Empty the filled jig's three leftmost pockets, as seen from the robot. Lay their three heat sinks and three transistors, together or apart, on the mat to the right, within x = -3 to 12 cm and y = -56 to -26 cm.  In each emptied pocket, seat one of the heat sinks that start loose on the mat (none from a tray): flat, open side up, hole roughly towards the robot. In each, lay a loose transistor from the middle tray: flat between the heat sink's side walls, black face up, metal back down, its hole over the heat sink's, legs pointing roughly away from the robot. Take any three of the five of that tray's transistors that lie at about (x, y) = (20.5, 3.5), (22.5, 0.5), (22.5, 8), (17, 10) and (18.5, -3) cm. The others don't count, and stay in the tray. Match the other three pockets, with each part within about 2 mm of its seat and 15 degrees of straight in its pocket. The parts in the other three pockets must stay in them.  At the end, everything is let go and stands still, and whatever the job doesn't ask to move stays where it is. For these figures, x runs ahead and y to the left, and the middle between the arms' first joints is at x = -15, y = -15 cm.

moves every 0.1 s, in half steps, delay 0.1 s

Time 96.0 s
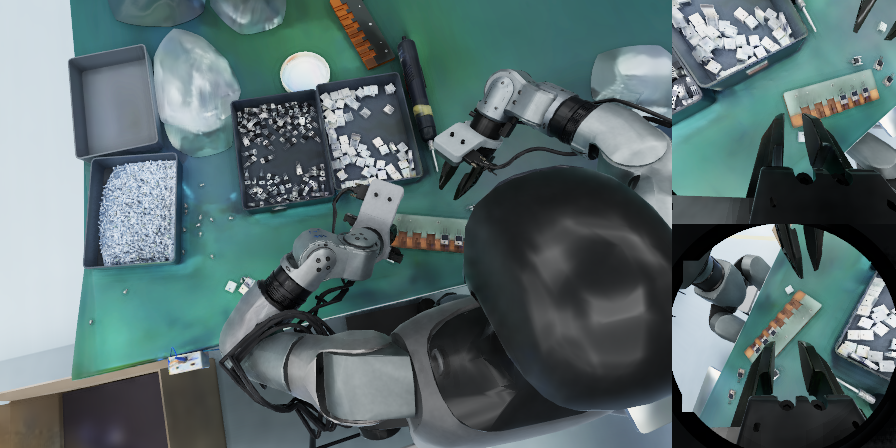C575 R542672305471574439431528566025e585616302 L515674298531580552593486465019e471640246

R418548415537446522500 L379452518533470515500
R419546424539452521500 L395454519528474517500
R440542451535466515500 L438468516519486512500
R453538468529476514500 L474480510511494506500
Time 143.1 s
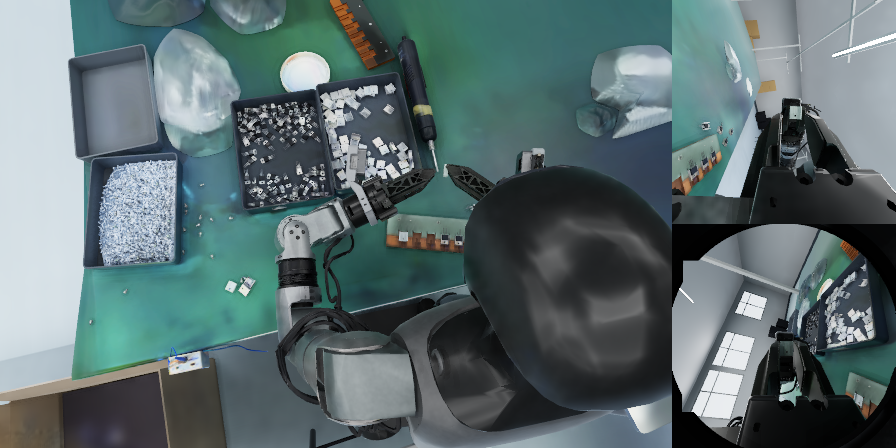C575 R541646312420501560518596522014e594650244 L538647311589476539483404479024e490653253

L517494499e527510500
L513498500e525508502
L508502501
L504504501
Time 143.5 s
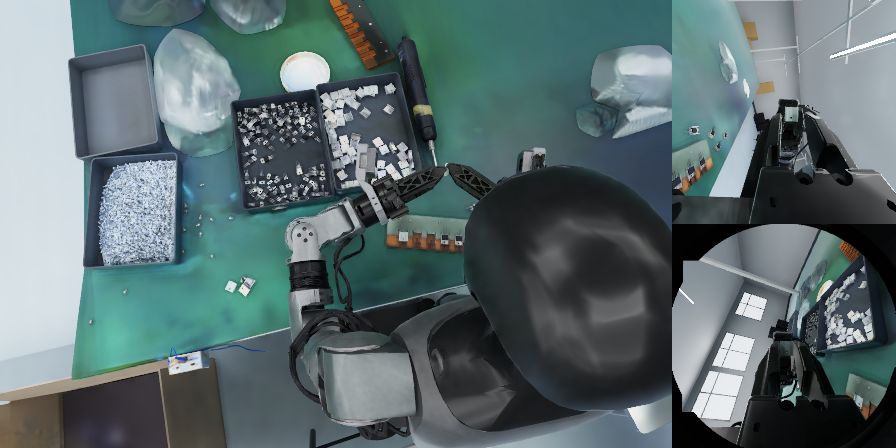C575 R541646313420501561518596522014e594650243 L541646311588475540482404479024e493655252

L504504501
L502504501
hold
hold
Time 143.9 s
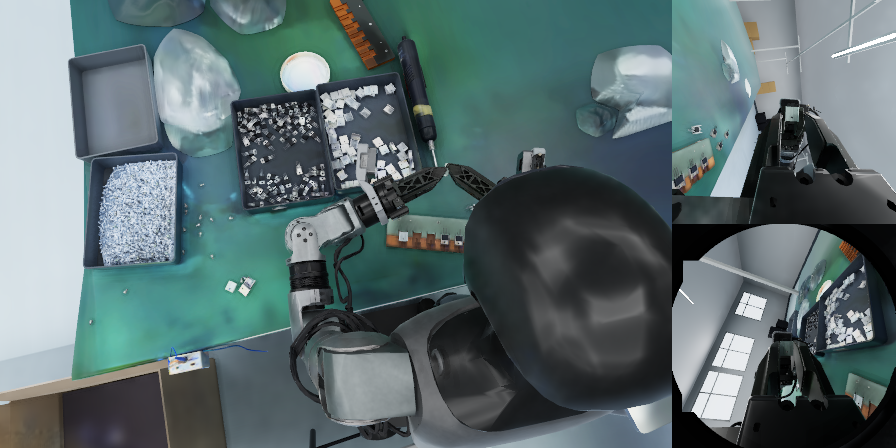C575 R541647313420501561518596522014e594650243 L541646311589476540483404479024e494655252

hold
hold
hold
hold
hold
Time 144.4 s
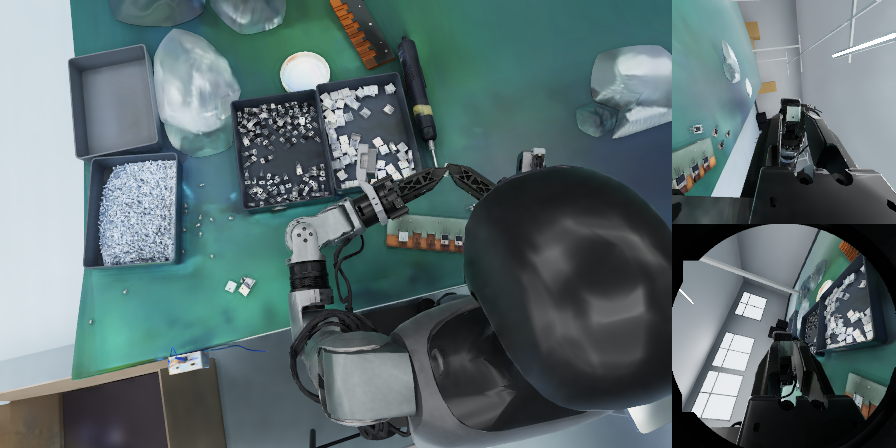C575 R541647313420501561518596522014e594650243 L541646311589476540484404479024e494655252

L502500501500502500484
L502500501500502500484
L502500501500500500491
L500500500500500500495
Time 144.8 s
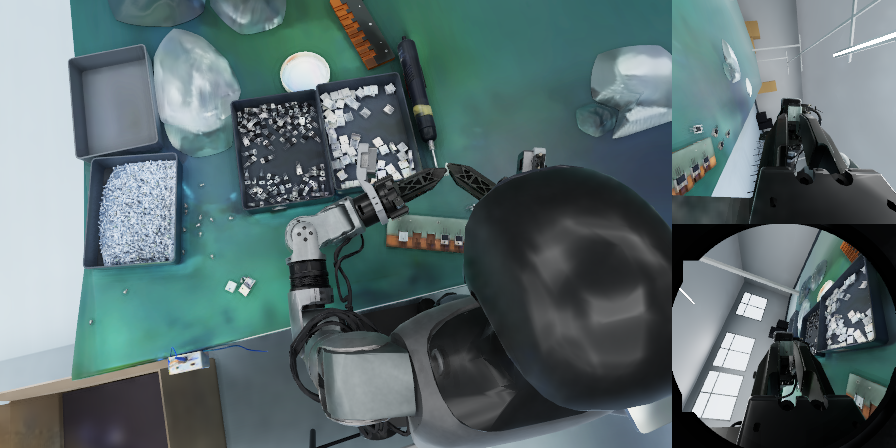C575 R541646313420500561518596522014e594650243 L541646311589476539484404479014e494655253

L500500500500500500495
L500500500500500500495
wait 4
R500502500498500499514
R500502500498500499507
hold
hold
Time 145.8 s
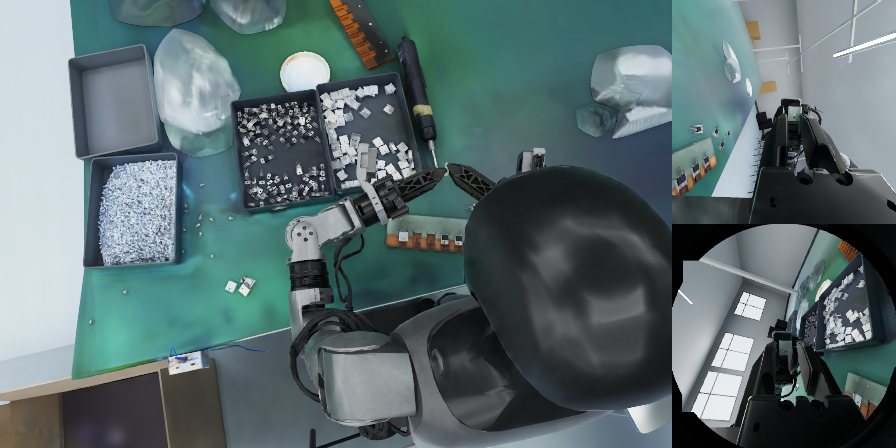C575 R541647313420502561518596522021e594650243 L541646311589477540484404479014e494655253

hold
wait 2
R505498497
R510500495
R519500487 L497500497
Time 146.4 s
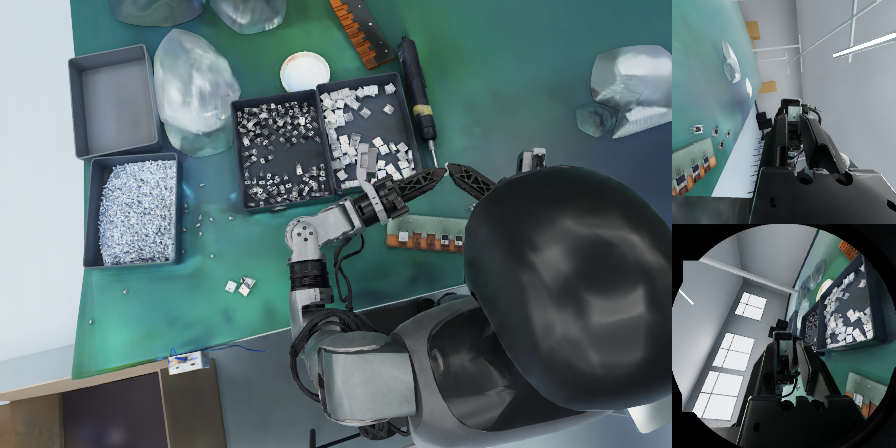C575 R541647312420501560518596521021e595649243 L541646311589476539484404479014e493655252

R526500483 L491502495
R537512489509496478500 L485510487505496516490
R545520498516494455500 L479520481512490535490
R548538509526488426500 L489524482511486558490
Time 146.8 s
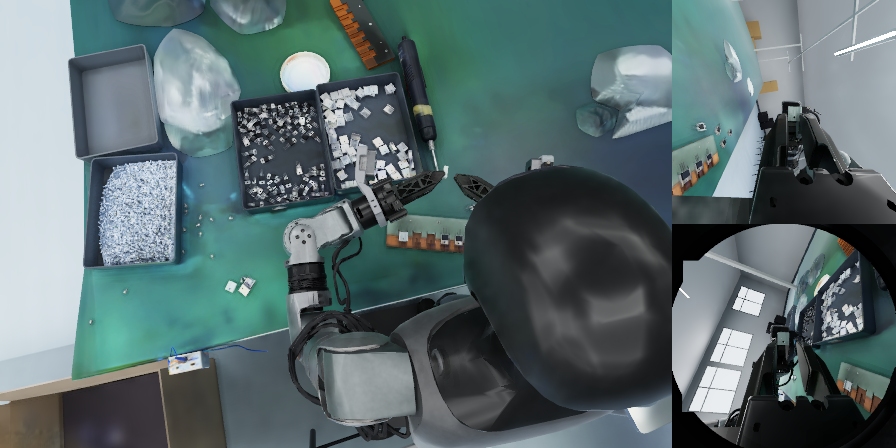C575 R546650308417513554532591528021e601646244 L540649308590487541497403476013e493655250

R546548519530486411500 L502524488507482569490
R546552527533484402500 L509518490501482570490e514508481
R545554531533484402500 L511520491497480568490e516506490
R545552531533486402500 L512520489495482563490
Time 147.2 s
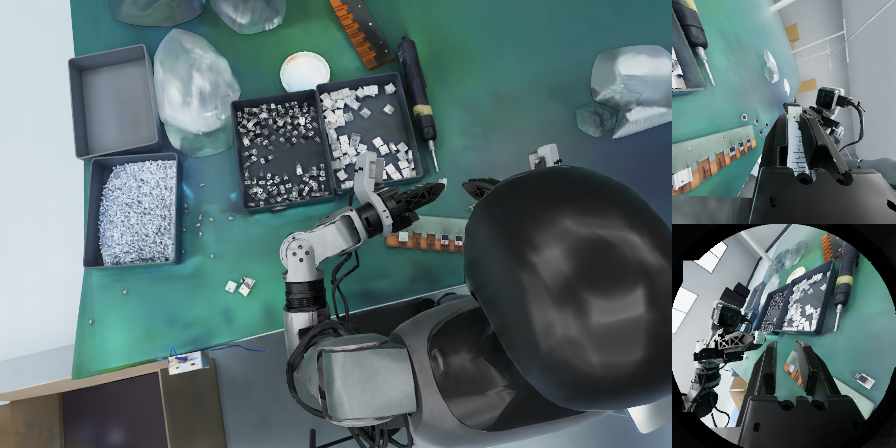C575 R552657311425545549566558547021e608641252 L541652307585520549535410475013e492655247

R545554531533486403500 L512524487493484563490
R541546528529486415500 L514526488490484564490
R538540527526488426500 L515528486487484567490
R527524519516496455500 L515538480483484572490
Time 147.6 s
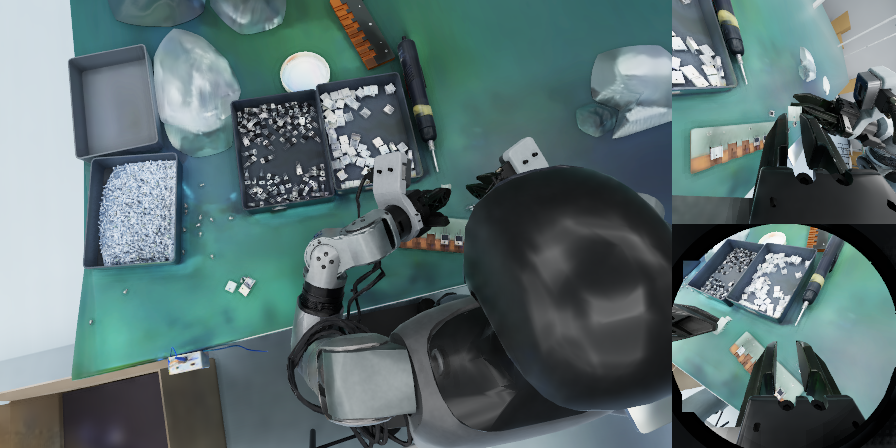C575 R557666313449570550577511563021e611638262 L543656306564553556571431484013e494655251

R519510514510502480500 L510548474480484577490
R512500514506506494500 L503552476484486569490
R509494518507506498500 L489554482487488561490e447434592
R507492517506506500500 L479562481489490553490e432408602
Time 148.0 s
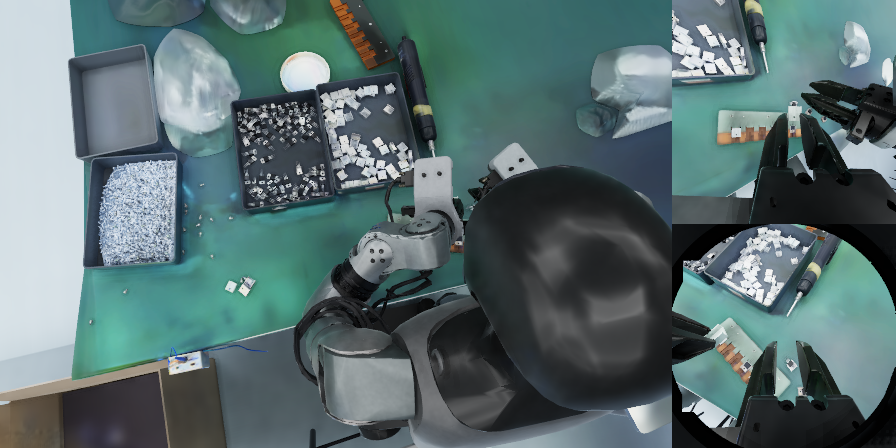C575 R558668313455573551576502565021e611638265 L544662303533577555594466491013e495650263

R507492517506506500500 L484566472485492546490
R508492515506506502500 L473590460485498539490
R507494511 L454606460491502541490
R504496508 L456590473498506527490
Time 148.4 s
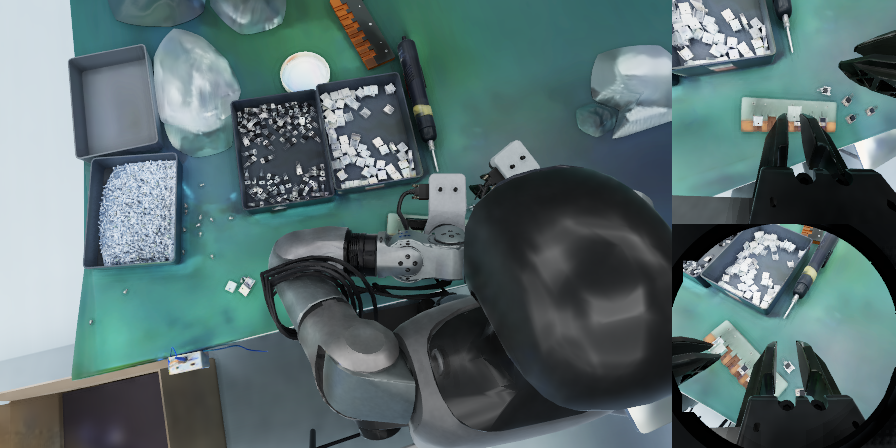C575 R559667315456572554578501563021e611638265 L540676296512587548599491492013e489639275

L468564494506508514490
L480534504508504507490
L491512510508502502490
L496500511506500500490
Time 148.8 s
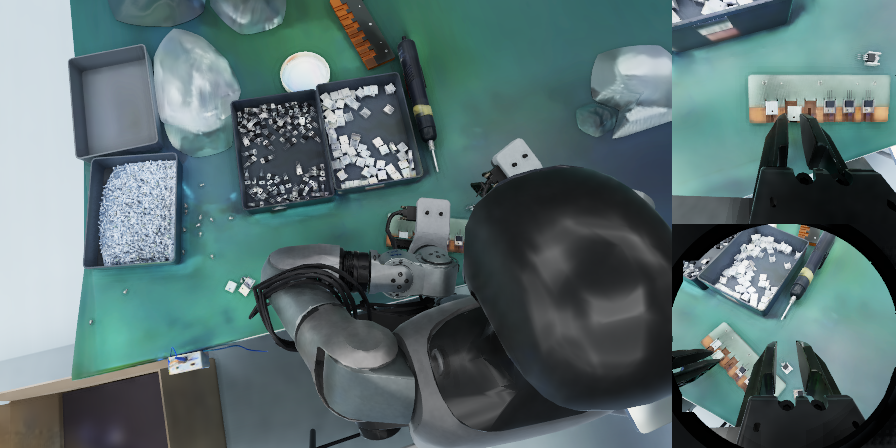C575 R559667315456572554578501562021e611638265 L537684294509587548599497488013e486641272

L496498511
L496496511506498502490
L494496513506496502490
L495498509
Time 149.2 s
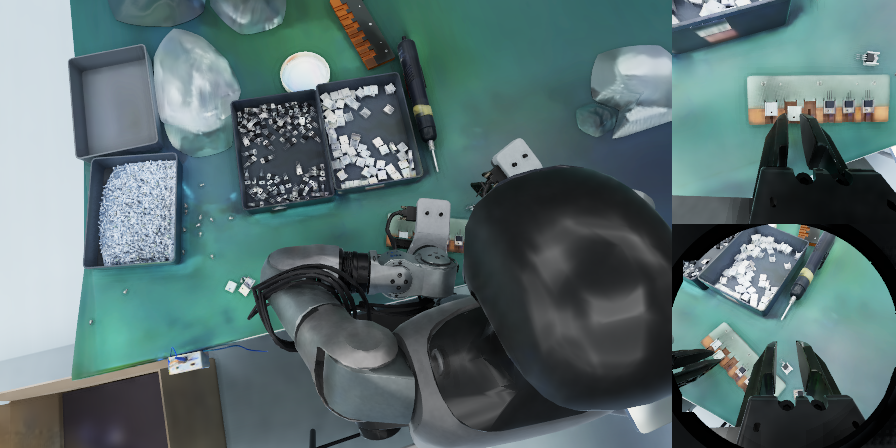C575 R559667315456572554578501562021e611638265 L537684295509587549599497487013e486641271

L498498506
L499498504
hold
hold
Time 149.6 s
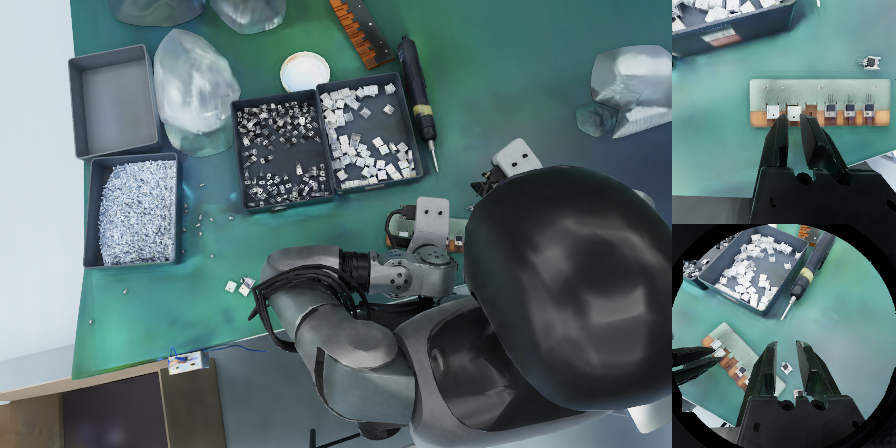C575 R559667315456571554578501562021e611638265 L536684295508586550599497488013e486641271

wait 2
L499506502
L501514503
L501516503
L500514500
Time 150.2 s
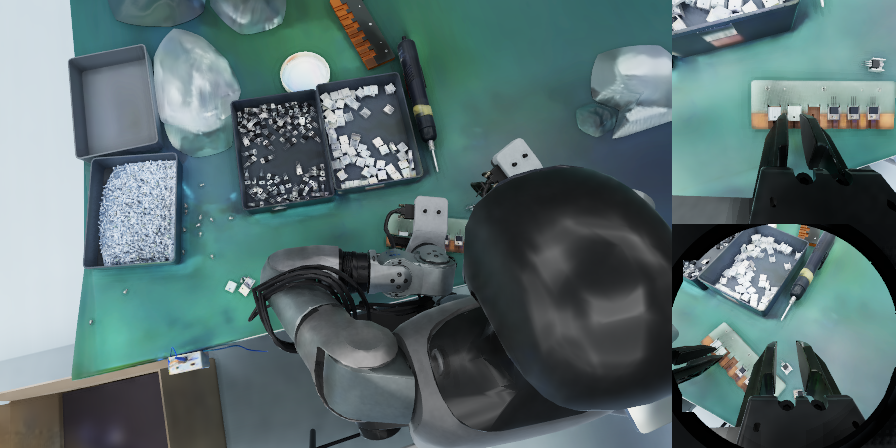C575 R559667315456571554578501562021e611638265 L536685296507586550599498490013e486642271

L503508497
L503504497
L503502497
L503502497
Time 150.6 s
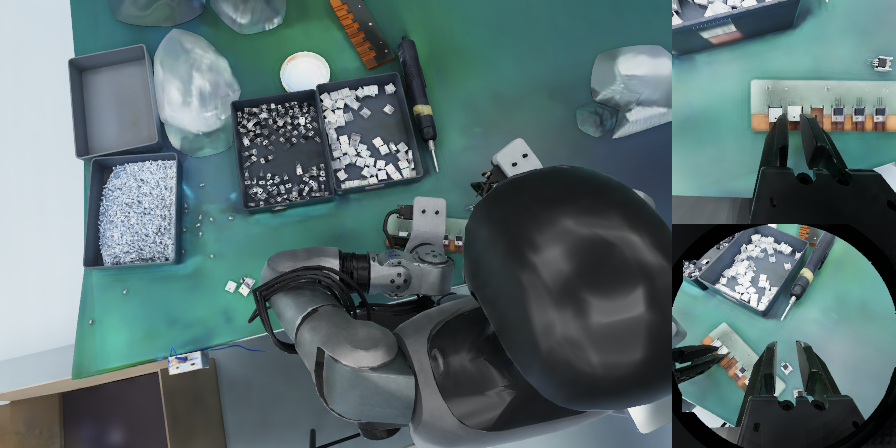C575 R559667315456571554578501562021e611638265 L536686296507586551599498489013e486642271

L503502497
hold
hold
L503500497498504499490
L506500495
L506500495
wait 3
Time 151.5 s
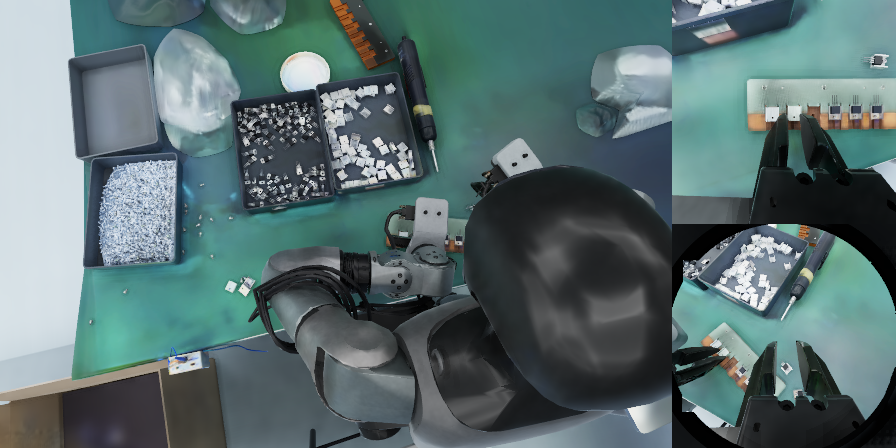C575 R559667315456571554578501562021e611638265 L537686296508586550599498488013e487642271

L498500499500500500514
hold
hold
L500498500500500500492
L499500502500500500491
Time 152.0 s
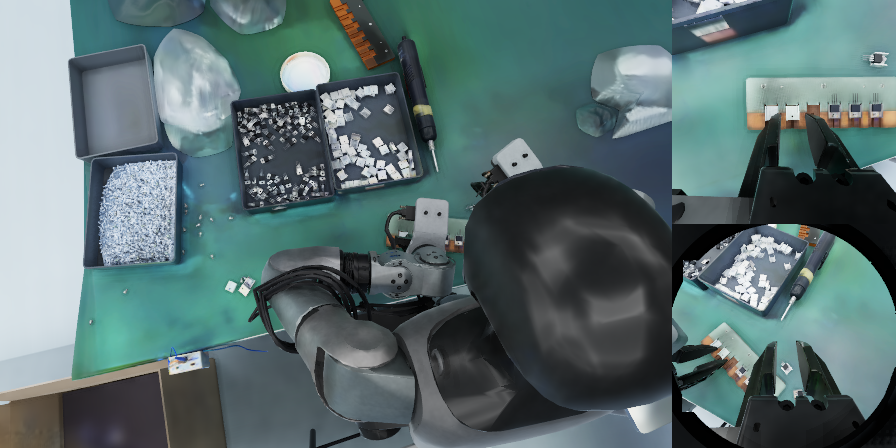C575 R559667315456571554578501562021e611638265 L537686295509586550599497487023e487642271

L499500502500500500494
hold
hold
hold
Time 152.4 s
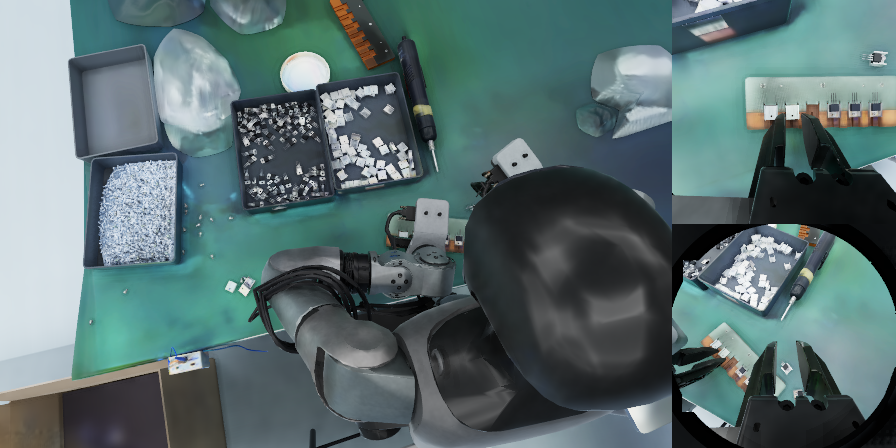C575 R559667315456571554578501562021e611638265 L537686295509586550599497487017e486642271

hold
L497496501
L497494501
L500488500
L502486501
L500490500
L501494498
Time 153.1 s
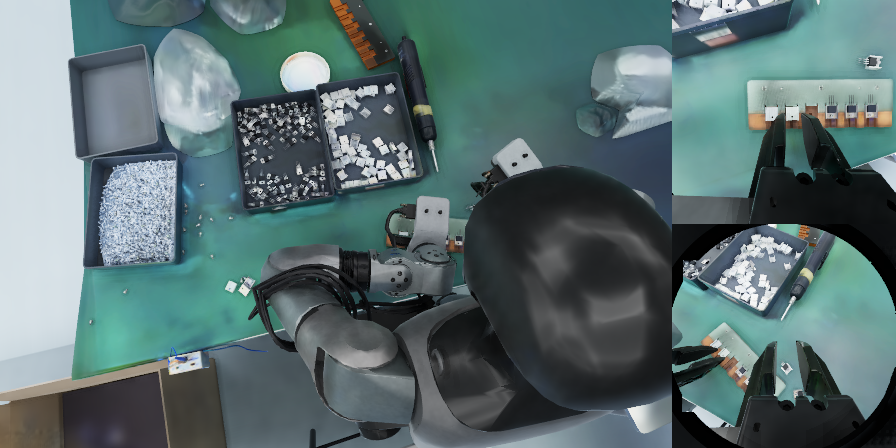C575 R559667315456571554578501562021e611638265 L537684296509586550599497487017e486641271

hold
hold
hold
L468484500501480492509
